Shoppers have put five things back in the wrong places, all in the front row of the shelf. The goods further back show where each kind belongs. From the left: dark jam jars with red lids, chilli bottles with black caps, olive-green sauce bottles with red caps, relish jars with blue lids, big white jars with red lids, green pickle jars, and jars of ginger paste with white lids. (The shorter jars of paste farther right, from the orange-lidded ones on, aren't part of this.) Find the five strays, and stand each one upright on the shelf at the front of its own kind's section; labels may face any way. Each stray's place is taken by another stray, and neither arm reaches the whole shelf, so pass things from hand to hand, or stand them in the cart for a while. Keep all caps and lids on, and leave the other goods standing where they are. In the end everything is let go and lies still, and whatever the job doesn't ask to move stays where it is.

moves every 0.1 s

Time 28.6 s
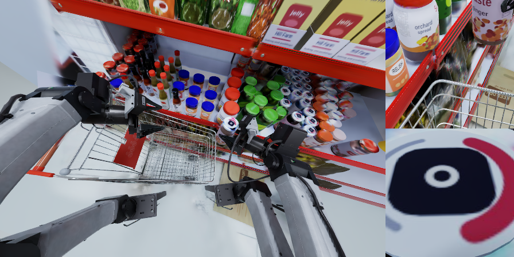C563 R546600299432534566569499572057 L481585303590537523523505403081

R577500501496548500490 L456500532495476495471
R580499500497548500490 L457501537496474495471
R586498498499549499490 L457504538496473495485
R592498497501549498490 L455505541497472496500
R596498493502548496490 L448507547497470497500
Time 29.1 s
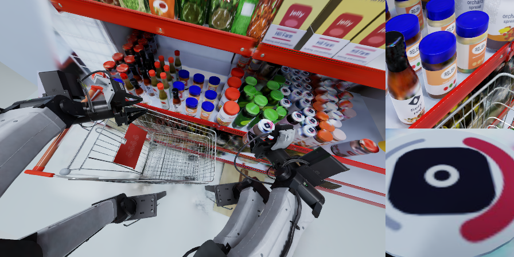C563 R578599297488535593599501513057 L464585316579534552554504416052

R600495491504547493490 L443507551497469498500
R598495488504543491490 L436510557497467498500
R595497486504540491490 L431515560496466497500
R585500485504535491490 L428517562496467496500
R577500485503532491490 L426513563498467497500
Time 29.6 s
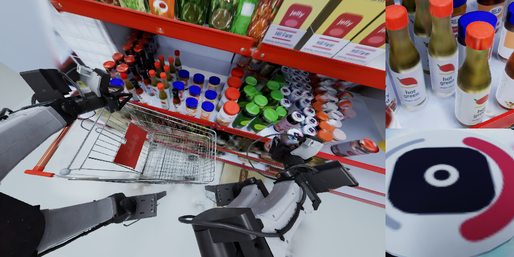C563 R608607292532538587593506464057 L441590336554535576581500442052

R558499488503524491490 L430507560500471499500
R543497491502517492490 L436505554501474499500
R530488494502511490490 L451505540500480499500
R524483497502508489490 L464506529499485499500
R520481498502506488490 L478506517499491499500
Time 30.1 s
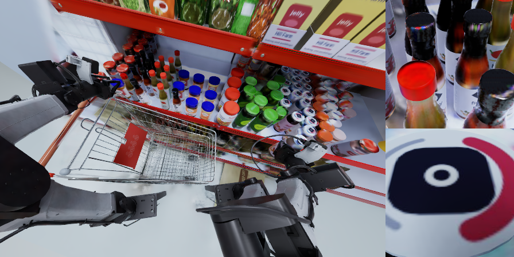C563 R617613289542541581587509451057 L423591352535534587593500463052

R518482498502505489490 L485505510499494499500
R517484498502505489490 L489506506499496499500
R516485498501504490490 L490507505498496499500
R514486498501504491490 L491507505498496500500
R511487499501503492490 L491507505498497500500
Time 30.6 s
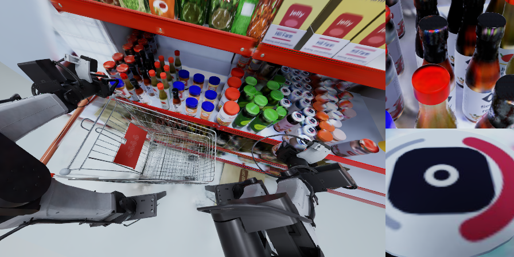C563 R620611289546539580585505448057 L421591353532534588594501465052

R508488500501502493490 L493507504498497500500
R506490501501501495490 L495505502
R503493501501500497490 L498503501
R501496501
R500497501
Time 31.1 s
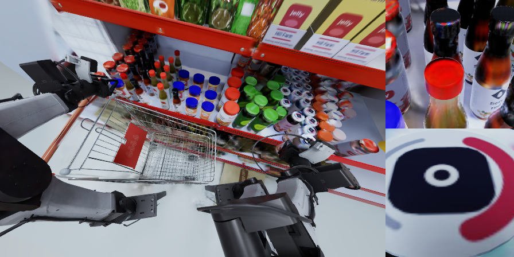C563 R621609289549536579585501447057 L420593354530535589595500468052

R500498501
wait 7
R504496508501499498490 L501500505504500499500
R509493516501498496490 L501500510508499499500
R513493527502497496490 L503503513510498498500
R517492533502497495490 L505508513510498498500
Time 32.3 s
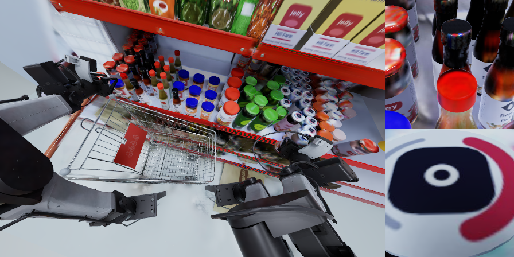C563 R622610294545536582587503451057 L418593357529530591595501470052

R520492538502498495490 L507512513509497497500
R521492541503499494490 L509512514509498498500
R521492544503500494490 L509512514509498498500
R521493544504501494490 L508513514509497498500
R518499536504502494490 L509516517507497498500
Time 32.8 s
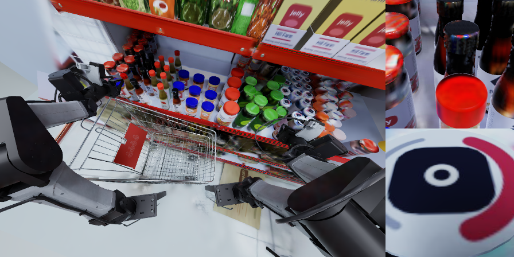C563 R627612313538536585591503458057 L420599363527521594596500472052

R516505527503503494490 L510519520506498499500
R511512515502503495490 L511519522504499499500
R508516508502503497490 L510515525503499500500
R505515502501503498490 L508505522504499501500
R503513500500502498490 L507499518504500501500
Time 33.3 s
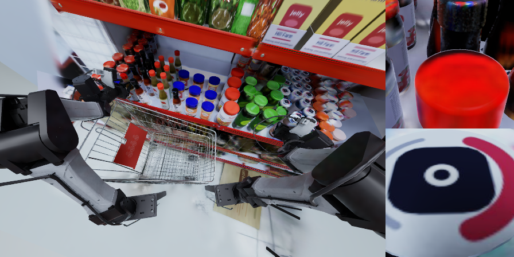C563 R630620318539536585591503458057 L424609371527521594596498473052

R500507498 L505497510504500501500
R499504498 L503498505
R498503497 L503498502
R498504497 L503498501
R498505497 L503498501
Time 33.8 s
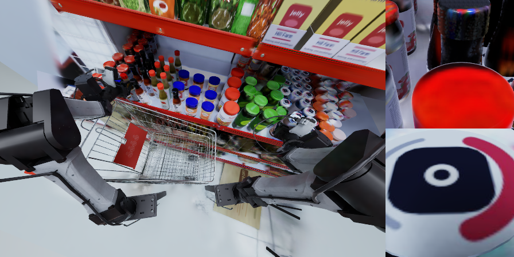C563 R631619319539535585591502458057 L424609373527519594596499473052

R498506496 L503498501502500501494
R497506496 L503499501501500501494
R498506496 L502500500
R499504498
hold
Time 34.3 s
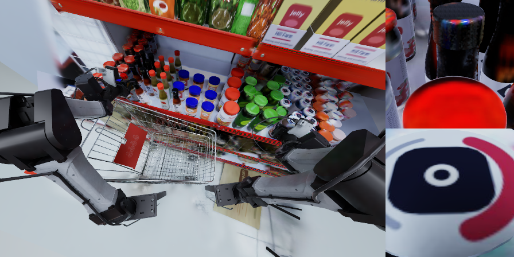C563 R630621318540536584590501456057 L425608373527518595596500472047

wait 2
L501502499
L501502499
L501502499
L500502499
R500502500 L501502499499500500495
R500504500501500499490 L501502499499500500495
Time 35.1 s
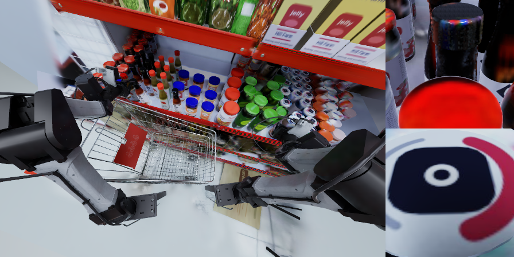C563 R630621318541535584590501456057 L425608373527518595596500472044

R500508500 L500502499500500500460
R499511500 L499502499500499500460
R500509500501500500490 L498502499499499500462
R500506500501500500490 L499502499499500499463
R497512497498501503490 L499494501502500500463
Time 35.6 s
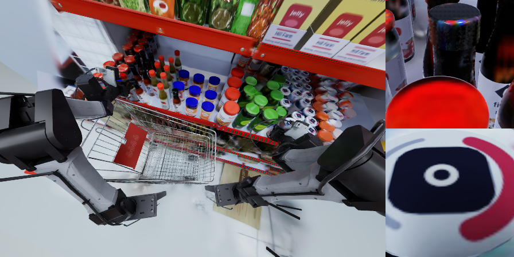C563 R630625318541535584590501456057 L425608373527517595596500472037

R494523493494501508490 L499486502505500501490
R493522493494501508490 L499486502504500501490
R494522493494501508490 L499486502504500501490
R493522493494501508490 L499486502504500501490
R494522493494501508490 L499486502504500501490
R494522493494501508490 L499486502504500501490
R494522493494501508490 L499486502504500501490
R497511497497501504516 L500481501503500501490
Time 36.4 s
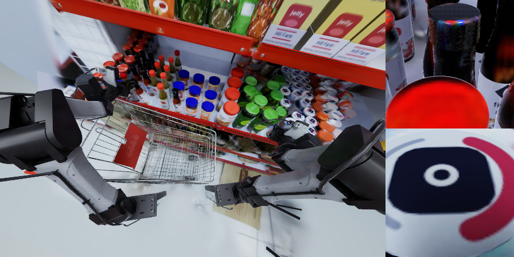C563 R630625318541535584590500456057 L425608373527517595596500472037

R500500500500500501516 L500476500502500501490
R500500500500500501515 L500467500501500500490
L500458500500500500490
R499503499 L500452501
R499505499498500503500 L500446502505500502490
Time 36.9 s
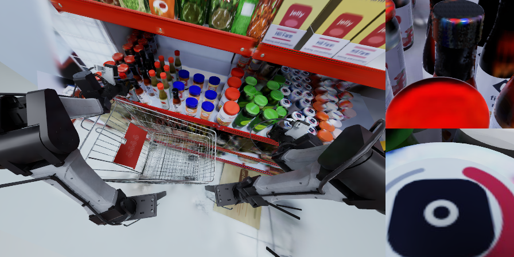C563 R630624318541533585590499456072 L425607372526524593596496474037

R493504492497499504500 L500448503508501503490
R488504484496498505500 L500453503509501503490
R480497470496498505500 L500457503510501503490
R475492460496497506500 L500458503510501503490
R470491459496497506500 L500458503510501503490
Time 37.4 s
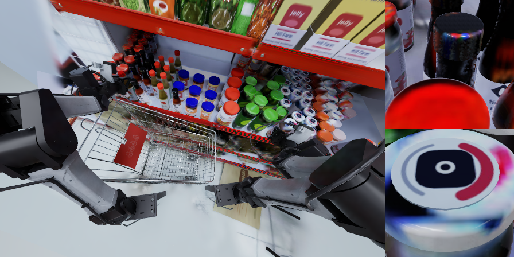C563 R626619310541534585590500456072 L425605372526525593596495474037

R466494464495496507500 L500458503510501503490
R457502475494493508500 L501460503510501503490
R451507481492492510500 L501465503509501503490
R443510489491488511500 L501477503507501502490
R438511495490486511500 L501491502504501501490
